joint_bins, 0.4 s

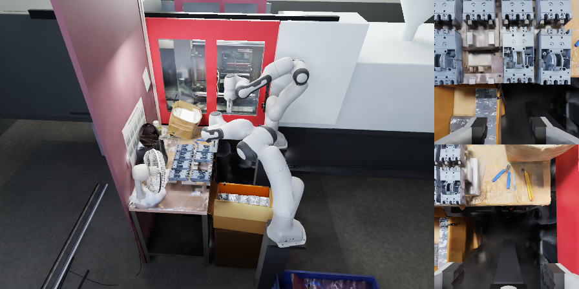R joints 1 -38 -1 -158 1 119 46, 329 -418 320, -2 2 -100, -2 -100 -2, 78. L joints -27 30 -27 -101 16 127 -15, 414 -96 222, 0 -2 -100, -2 -100 2, 42. Camera 306 1344 1460, 5 -76 -64, -100 -7 0

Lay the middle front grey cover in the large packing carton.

128 128 128 128 128 128 128 255 128 129 128 130 127 127 129 139
